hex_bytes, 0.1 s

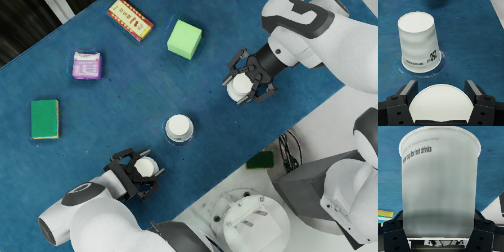R 118 1376 260, -64 60 -48, 61 1 -80, 50. L -90 1412 81, 64 59 48, 60 0 -80, 50. Camera 1482, 0 99 12, 100 0 0

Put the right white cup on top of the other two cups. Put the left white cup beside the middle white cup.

7487E48948047F57FF6968287BD87680C7F6809696
